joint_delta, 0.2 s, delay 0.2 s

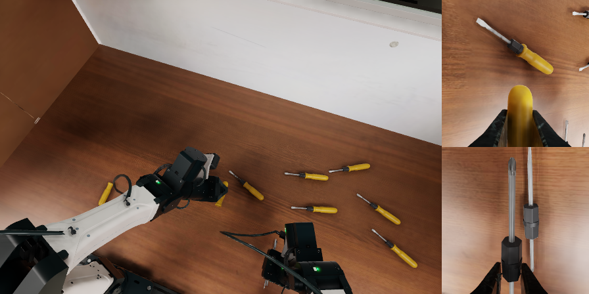R joints 22 81 42 -50 -13 23, 182 -130 59, -6 22 -97, -1 -98 -22, 14. L joints -19 90 45 -9 22 -38, 326 65 89, 38 -54 -75, 8 -79 61, 17. Camera 164 3 771, 38 15 -91, 36 -93 0

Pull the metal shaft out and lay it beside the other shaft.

R486550439584626474486 L724328429278460828483
